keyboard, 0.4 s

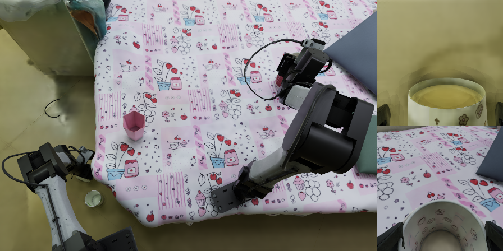R 426 546 508, 43 34 84, 90 -9 -43, 70. L -427 1129 241, 5 99 11, 96 -1 -27, 92. Camera 1161, 8 91 41, 100 -8 0

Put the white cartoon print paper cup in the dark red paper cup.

R> r1 z19 L> x34
